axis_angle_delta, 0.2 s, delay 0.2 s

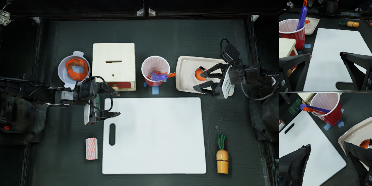R 82 -170 152, 20 80 -57, 78 -48 -41, 60. L 17 103 122, 2 -92 -40, -100 -5 6, 60. Camera -238 29 991, 32 0 -95, -1 -100 0

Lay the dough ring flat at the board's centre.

right position: -3.7 -1.4 -1.0; rotation: -0.13 0.97 -0.18 15.5
left position: 0.8 3.1 -0.3; rotation: 0.34 0.77 0.53 15.3
